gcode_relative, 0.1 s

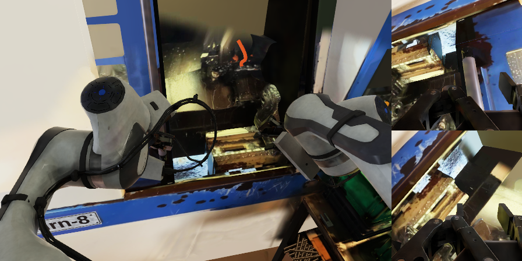R 474 -23 345, 33 57 -75, 18 74 65, 47. L 344 269 398, 47 1 -88, -3 100 -1, 50. Camera -122 53 966, 69 15 -71, 21 -98 0

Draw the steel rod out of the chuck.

T1 G91 G1 X7.3 Y12.6 Z-2.2 A2.1 B0.6 C-0.5 S46.1
T2 G91 G1 X0.0 Y0.0 Z0.0 A0.0 B0.0 C0.0 S49.4
